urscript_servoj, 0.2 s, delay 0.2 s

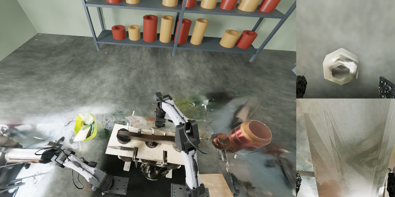R joints 25 133 117 -74 -1 115, 407 -33 65, -1 1 -100, -100 0 1, 94. L joints 71 188 85 12 -1 -14, 95 497 -402, -1 -1 -100, 100 -8 -1, 81. Camera -41 27 889, 62 4 -79, 10 -99 3
servoj([0.4405, 2.3235, 2.0394, -1.2850, -0.0133, 2.0058]) # right
rq_move(0) # right
servoj([1.2339, 3.2736, 1.4857, 0.2092, -0.0161, -0.2519]) # left
rq_move(35) # left

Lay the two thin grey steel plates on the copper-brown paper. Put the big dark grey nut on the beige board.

servoj([0.4407, 2.3655, 2.0398, -1.2890, -0.0099, 2.0060]) # right
servoj([1.2371, 3.3707, 1.6009, 0.1923, -0.0155, -0.2567]) # left
